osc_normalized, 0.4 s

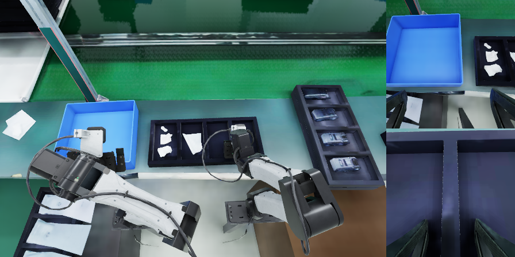R 275 -163 24, 68 0 -73, 0 -100 0, 55. L 148 285 257, 71 6 -70, 5 -100 -4, 98. Camera -127 36 859, 50 -3 -86, -5 -100 1

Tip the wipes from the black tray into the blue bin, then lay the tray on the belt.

[-0.007, -0.001, -0.002, -0.004, -0.014, -0.001, 1.00, 0.000, 0.000, 0.000, 0.000, 0.000, 0.000, -1.00]
